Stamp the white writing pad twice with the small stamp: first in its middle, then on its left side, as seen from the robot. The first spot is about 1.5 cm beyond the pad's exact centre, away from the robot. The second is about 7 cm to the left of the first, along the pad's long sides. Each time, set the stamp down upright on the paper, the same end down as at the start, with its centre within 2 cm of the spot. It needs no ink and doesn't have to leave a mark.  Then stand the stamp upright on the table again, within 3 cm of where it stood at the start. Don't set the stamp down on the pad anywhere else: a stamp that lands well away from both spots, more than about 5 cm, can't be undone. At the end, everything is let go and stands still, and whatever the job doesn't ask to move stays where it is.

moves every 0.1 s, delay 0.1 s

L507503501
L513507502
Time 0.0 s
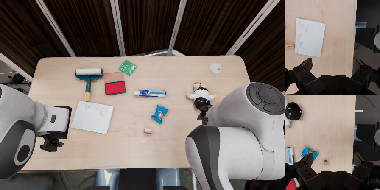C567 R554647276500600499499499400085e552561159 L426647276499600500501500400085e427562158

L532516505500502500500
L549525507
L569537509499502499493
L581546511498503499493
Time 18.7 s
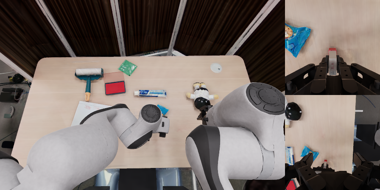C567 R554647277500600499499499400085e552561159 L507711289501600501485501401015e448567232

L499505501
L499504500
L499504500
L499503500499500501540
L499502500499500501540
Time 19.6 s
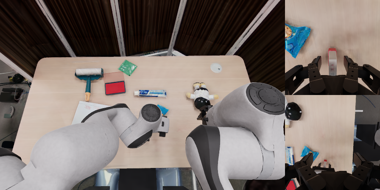C567 R554647277500600499499499400085e552561159 L507713289500600500486500401054e448568233

L499457500500501501517
L498436497500501501509
L496424495499501501515
L494420493499501500507
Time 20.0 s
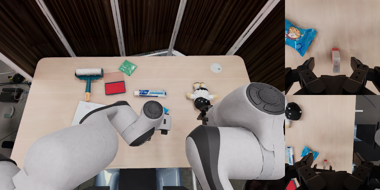C567 R554647277500600499499499400085e552561159 L509705291500600500486500401077e447566230

L492434491499501500508
L491451490
L492471489
L493486489497502500500
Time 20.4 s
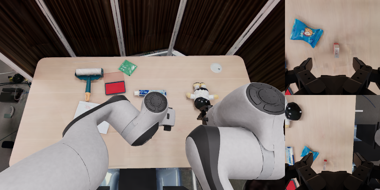C567 R554647277500600499499499400085e552561159 L509688292500600502487502401085e443560218

L494493488497502500500
L495495489497502500500
L495495489497502499500
L495495489497502499500
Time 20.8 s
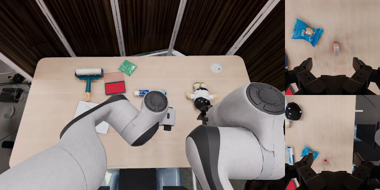C567 R554647277500600499499499400085e552561159 L509686292499600502487502401085e443559217

L495494491
L494494493
L495494495
L497496496
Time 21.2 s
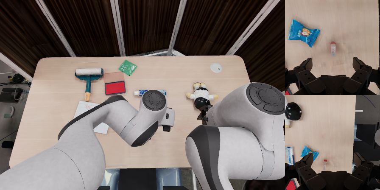C567 R554647277500600499499499400085e552561159 L508686290500600499485499401085e442559216

L499498498
hold
hold
L501502501
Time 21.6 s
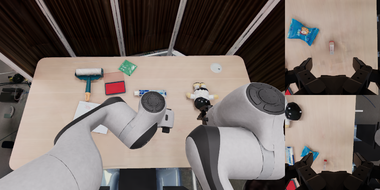C567 R554647277500600499499499400085e552561159 L507684289500600500485500401085e442558214

L502502501
L501502501
L502502501
L501502501
L501502501
L502502501
L501502501
L501502501
L502501501
L502501501
L502501502
L502500502
L502500502
L502499502
L502499502
L501499502
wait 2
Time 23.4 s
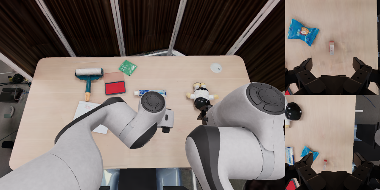C567 R554647277500600499499499400085e552561159 L507685289500600500485500401085e442558214

hold
hold
hold
hold
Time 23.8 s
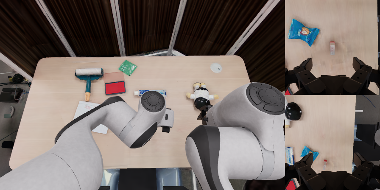C567 R554647277500600499499499400085e552561159 L507685290500600500485500401085e442558214

hold
hold
hold
hold
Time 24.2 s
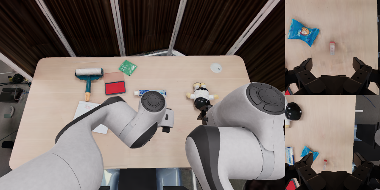C567 R554647277500600499499499400085e552561159 L507685289500600500485500401085e442558214

done
